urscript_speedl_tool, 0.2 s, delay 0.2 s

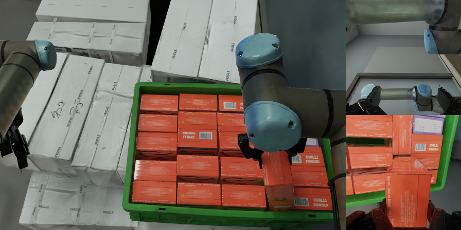R 235 687 265, 31 91 -27, 95 -33 -1, 59. L -376 719 276, 40 0 -92, 0 100 0, 88. Camera 1061, 0 87 49, 100 0 0

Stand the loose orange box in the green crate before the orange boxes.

speedl(in_tool([0.016, -0.009, 0.007, 0.00, 0.00, 0.00]), a=5) # right
rq_move(198) # right
speedl(in_tool([0.000, 0.000, 0.000, 0.00, 0.00, 0.00]), a=5) # left
rq_move(0) # left
